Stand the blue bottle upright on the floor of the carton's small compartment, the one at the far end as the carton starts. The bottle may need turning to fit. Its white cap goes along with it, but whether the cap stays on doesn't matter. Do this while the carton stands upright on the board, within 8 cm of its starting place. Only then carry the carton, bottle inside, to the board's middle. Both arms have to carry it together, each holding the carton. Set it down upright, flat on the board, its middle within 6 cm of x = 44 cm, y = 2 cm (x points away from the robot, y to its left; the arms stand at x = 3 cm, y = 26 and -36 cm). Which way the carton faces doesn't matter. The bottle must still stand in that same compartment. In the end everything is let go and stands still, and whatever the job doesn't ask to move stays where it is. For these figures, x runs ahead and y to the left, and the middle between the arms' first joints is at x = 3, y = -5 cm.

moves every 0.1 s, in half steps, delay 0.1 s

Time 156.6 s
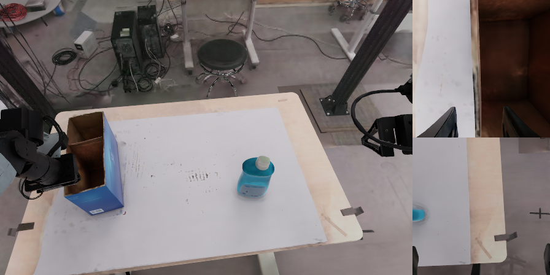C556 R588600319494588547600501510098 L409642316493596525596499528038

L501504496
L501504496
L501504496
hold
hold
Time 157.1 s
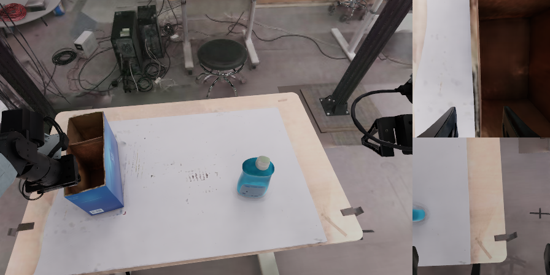C556 R588600319494588547600501510098 L409642316493597525596499528038

hold
hold
L500498500502502500462
L500498500502500500462
L500498500500500498487
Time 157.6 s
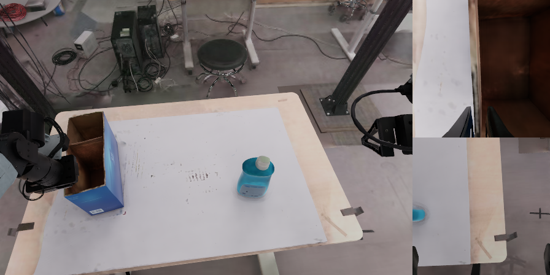C556 R588600319494588547600501510098 L409643316493597525596500527009

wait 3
L509498495
L520498491500498500498
L535498482
L553498474
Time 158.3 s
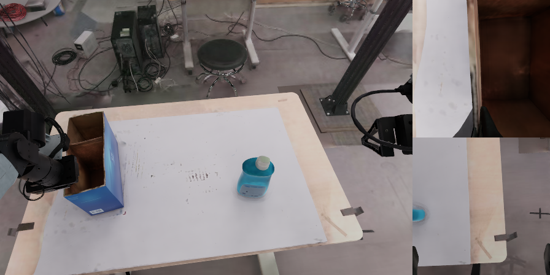C556 R588600319494588547600501510098 L409643315493597525596501527003

L564498470
L566496470
L562500470499496494498
L553500476499498492498
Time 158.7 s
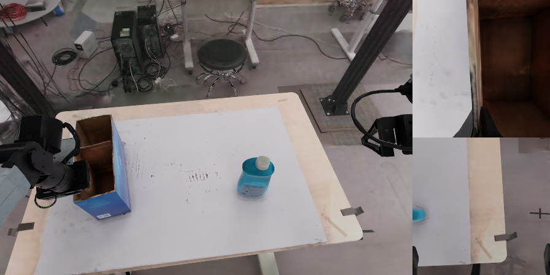C556 R588600319494588547600501510098 L417642311490596525597503526003

L531498485501496494498
L520496491501496494498
L513496494
L511496494
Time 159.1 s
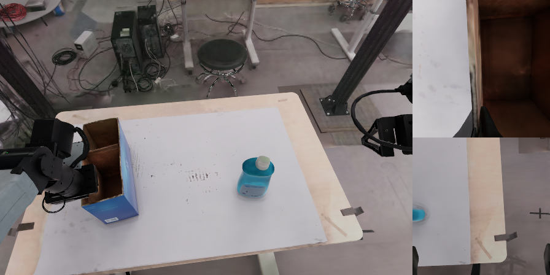C556 R588600319494588547600501510098 L421643310491597524596502527003

L511496494
L511496494
L509494495
L507496497
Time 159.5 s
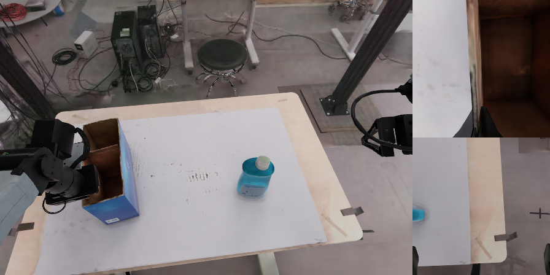C556 R588600319494588547600501510098 L422643309492597524596501527003

L504496501
L504496503
L502498502
L502498502
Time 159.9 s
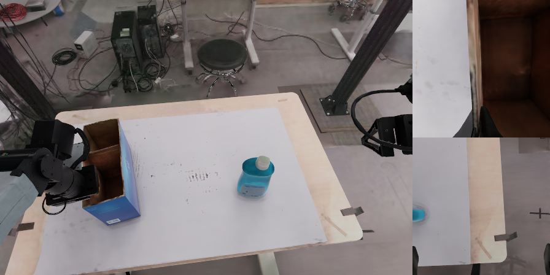C556 R588600319494588547600501510098 L422643309492597524596501528003

hold
hold
hold
hold
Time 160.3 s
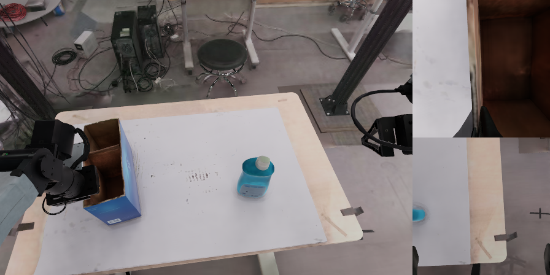C556 R588600319494588547600501510098 L422642309493597524596500528003

hold
L498498502502500502532
L498498502502500502532
L498500502500500502519
L496504501
L496504501
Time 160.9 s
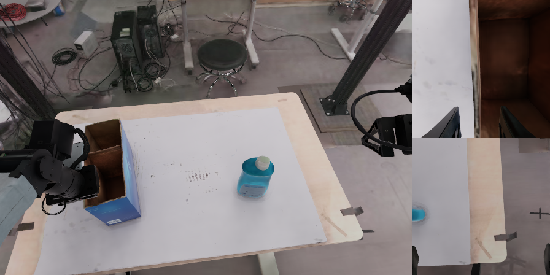C556 R588600319494588547600501510098 L423642309493597525596500527034

L498504502
L498486502500502500500
L498468502502504500500
L499422504506508499500
L500380510512514498500
L539372519525528494500
L580384521534542489500
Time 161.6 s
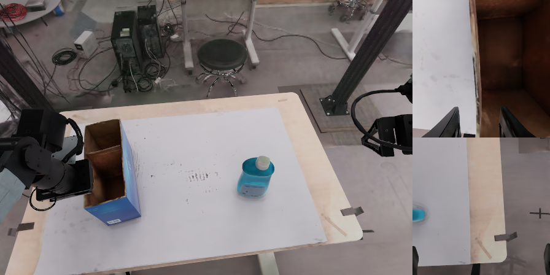C556 R588600319494588547600501510098 L424631308495596526597499523034

L627428515535552485508
L656460511535558483508
L669486509535558483508
L669510497529556486505
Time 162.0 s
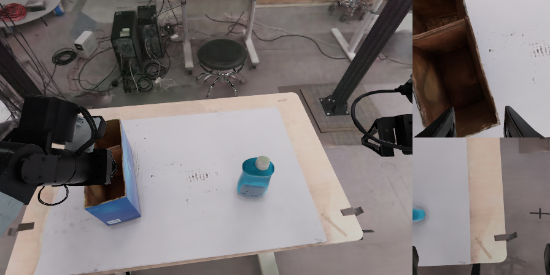C556 R588600319494588547600501510098 L444618313511587547599491495042

L665516497526554488507
L663514494526554488505
L659512496526554488507
L659516496528556490505
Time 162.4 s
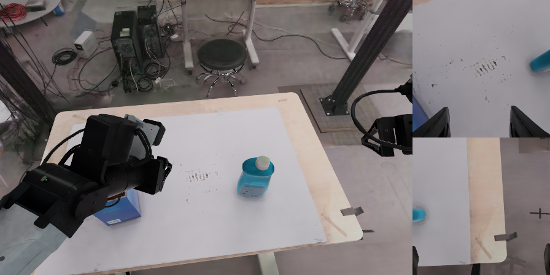C556 R588600319494588547600501510098 L474618315535574558591487462051

L660528498525556494507
L660538498525556498505
L652538499524554500506
L642534497524554500500
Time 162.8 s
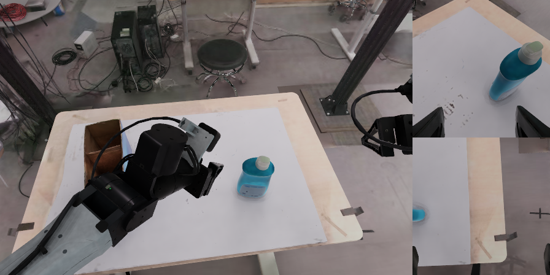C556 R588600319494588547600501510098 L503618317557558558575491434060

L612528496520544501500
L587516498516536501500
L553494501512524498500
L532482503509514497500
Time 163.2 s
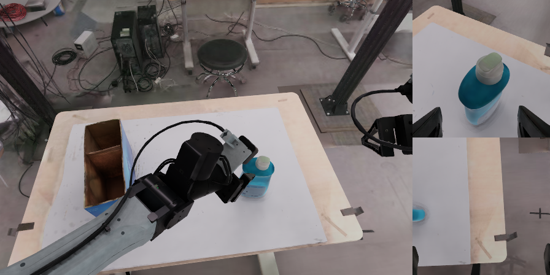C556 R588600319494588547600501510098 L520624317568554549560497420063

L518482503507508497500
L515484505507506497500
L513488504504506499500
L512490504502506498500
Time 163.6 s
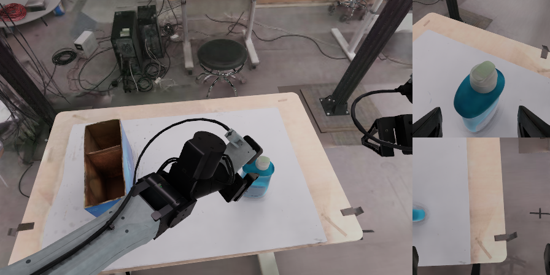C556 R588600319494588547600501510098 L522623317570552548557499418063

L510492502
L506496501
hold
hold
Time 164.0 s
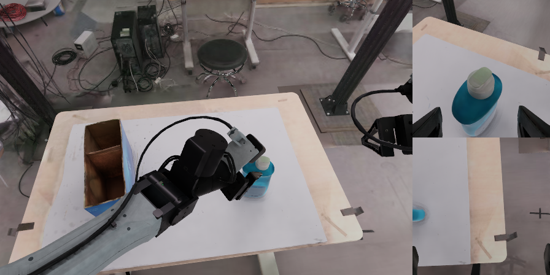C556 R588600319494588547600501510098 L523622317572551547555499417063

hold
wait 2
L513514510
L529526521
L537536524
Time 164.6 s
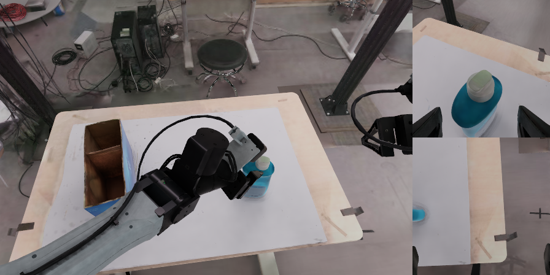C556 R588600319494588547600501510098 L524623318572551547555499416063

L535532520
L528522517
L518506513
L512504514
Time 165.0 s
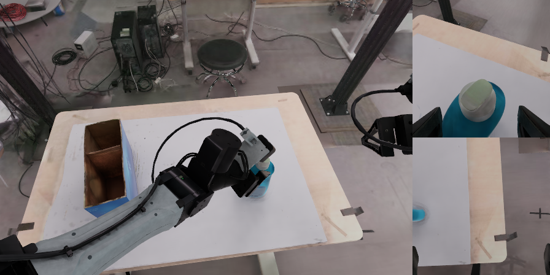C556 R588600319494588547600501510098 L530629321572552545554499416063

L512506514
L514508514
L512512512
L512510512
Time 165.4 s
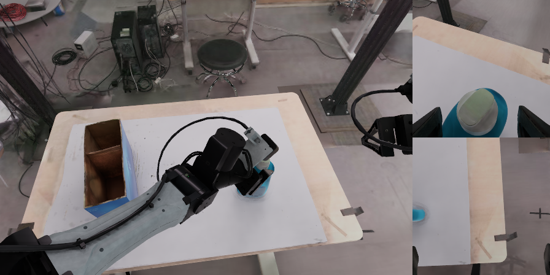C556 R588600319494588547600501510098 L532630322573552545553499415063

L510508514502494498500
L508506513502494498500
L504504511500494500500
L501502508500494500500
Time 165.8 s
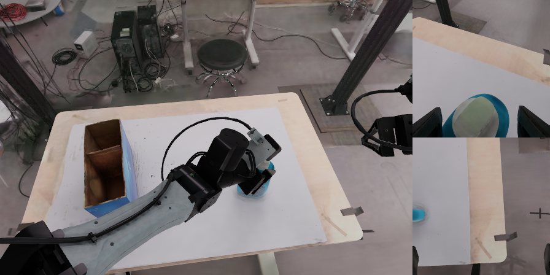C556 R588600319494588547600501510098 L534632323573551545553499415063

L499498506500494500500
L497502504500494500500
L497502504500494500500
L497502504500494500500
L497502504
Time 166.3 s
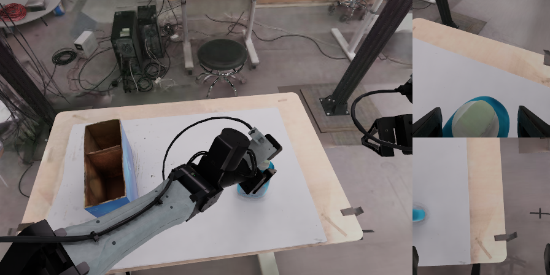C556 R588600319494588547600501510098 L535632324573551545553499415063

L497502504
hold
hold
hold
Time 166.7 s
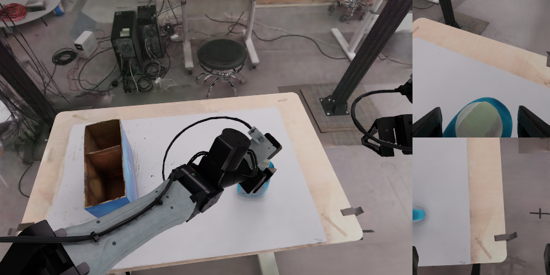C556 R588600319494588547600501510098 L535631324572551547555499416063

L500504498
hold
L500504498500500500460
L498504500500500500460
L498506500500500502460
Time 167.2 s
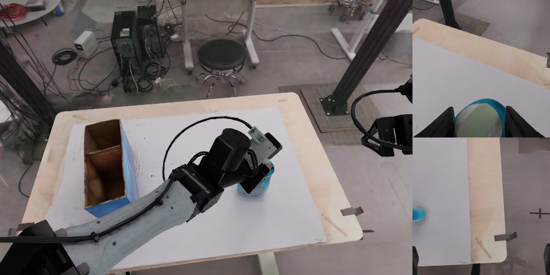C556 R588600319494588547600501510098 L535631324572550547555499416038

L498506498498500502468
L498506498498500502468
L498506498498500502468
L498492498
L498478498
L488450502500498500490
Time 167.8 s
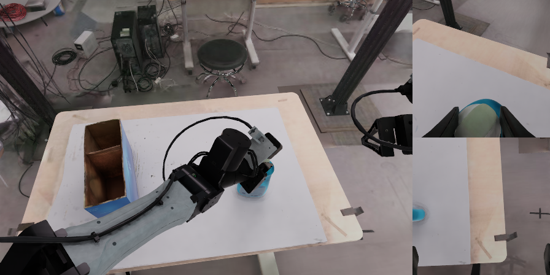C556 R588600319494588547600501510098 L535631324572551547555499416033

L477422506500494498490
R478504500504494503500 L439396516505482497490
R456506499507488505500 L406368529507470493490
R413512498513476510491 L377340545514458488490
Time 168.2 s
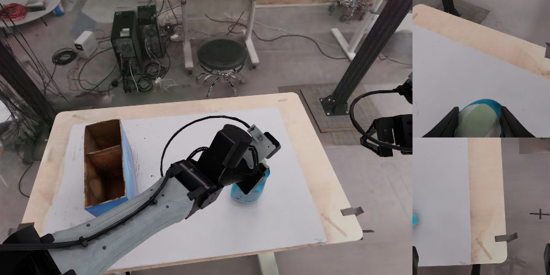C556 R587601319493588548599501512098 L530630323567559545557497418033

R382514493517470517491 L362322552519452485490
R354518490521464522487 L358318550521450485490
R342522488520462526491 L357324545518450487490
R336526485518462527487 L355332543518450489490
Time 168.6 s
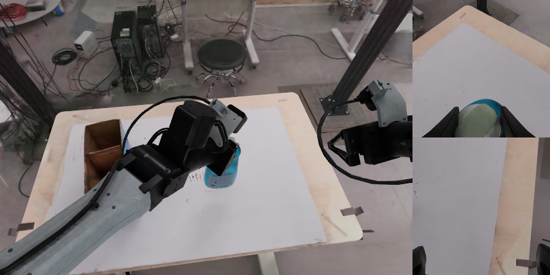C556 R566603320478580555594504533084 L509613329555558560575498434033

R338530486516462527491 L355336543518452491490
R340532484514462525488 L351338540518452491490
R343532482515460523492 L350340536520452491490
R345532483515460521488 L341356533520448491490
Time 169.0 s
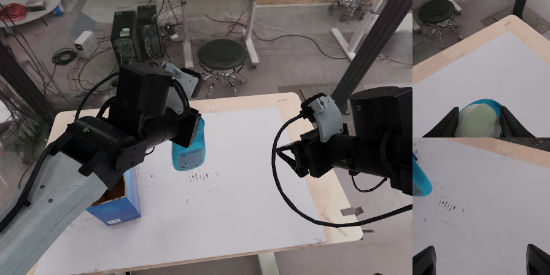C556 R537607320453567557581508557069 L486597337537558572589499455033

R344538487515458519491 L335372530519448493490
R342546486514458516488 L327406530517444495490
R342548484514456516492 L325430530517444497490
R343548482514454514488 L329456527513444496490
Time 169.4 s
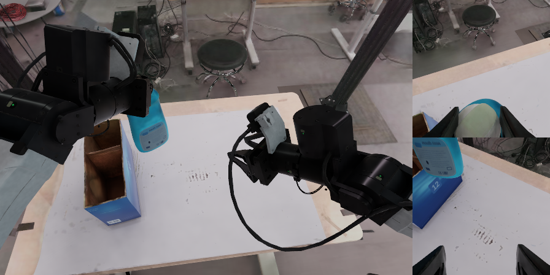C556 R509609319431550552564509576054 L460585344516555582598500481033

R343548482516452513491 L334468523512446498490
R349548479516452511489 L357472519512454498490
R356542478519452509493 L375480518510460500490
R383520483517460509493 L409488513506470499490
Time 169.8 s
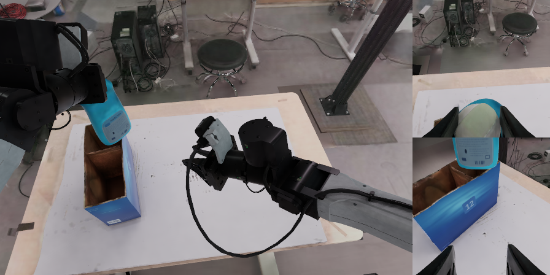C556 R483618318416539538544506590039 L435584349493553585600499508033

R407496487516468511500 L431492513506476501490
R445480489513478510500 L458482507508484501490
R467478491509486508500 L473474502508490501490
R483480493507492505500 L480474499508494499490
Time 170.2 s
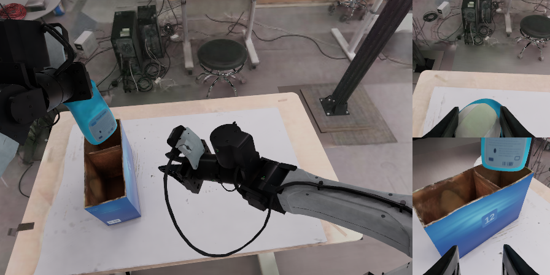C556 R470621317411535528531502595035 L426586351485554583598500518033

R484480497505494505500 L482474499508494499490
R484482497505494505500 L484474497508494499490
R486484498505494505500 L486474498508496501490
R488488496 L488474498508496501490
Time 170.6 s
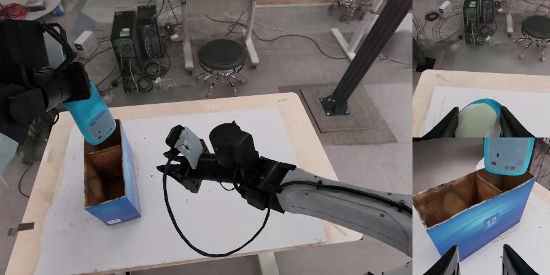C556 R469620317410533527529501596035 L426586351484553583598500519033

R492494497 L490476496506498501490
R496498499 L494478497
L498482498
L501490496
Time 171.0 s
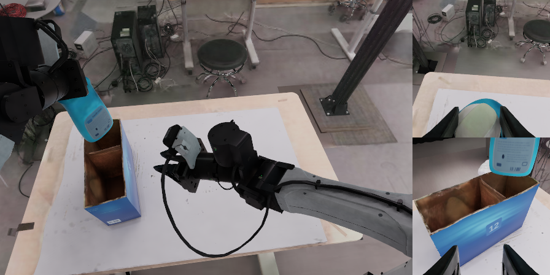C556 R468619316409532526527500596035 L424584351482552584598499521033

L503494496
L501494496
L501494496
L500494498
L500494498
L501496496
L500498498
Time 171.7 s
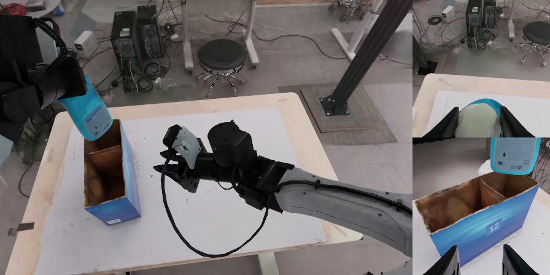C556 R468619316409532526527500596035 L424583351482551584598499521033

hold
L499510494502498500490
L497522491
L496540489
L497562491
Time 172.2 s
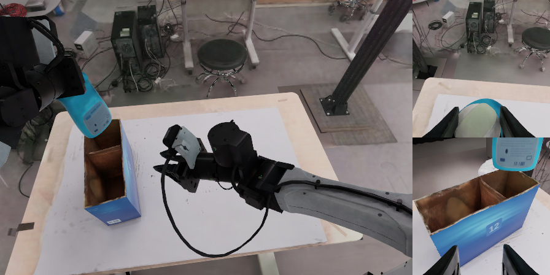C556 R468619316409532526527500596035 L424582350482547586598498521033

L499572496492498501490
L498574498492498501490
L499578496492498501490
L499584496494498501490
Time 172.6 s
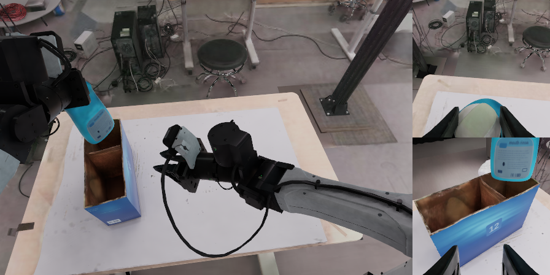C556 R468619316409532526527500596035 L424588349482547586598498521033

L499590496492498501490
L501596496490500500490
L501596494490500500490
L501596494492500501490
